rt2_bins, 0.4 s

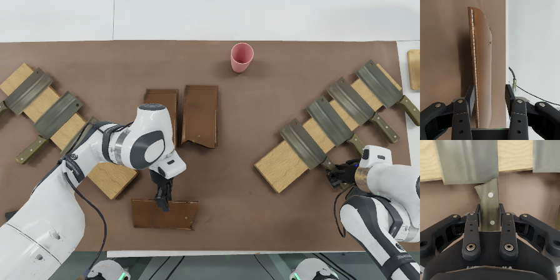R 423 -443 35, 11 8 -99, 54 -84 -1, 31. L 318 139 77, -79 0 -61, -61 5 79, 44. Camera 436 -8 860, 12 0 -99, -1 -100 0

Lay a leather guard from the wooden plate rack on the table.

0 128 128 128 128 128 128 255 128 128 128 128 128 127 81
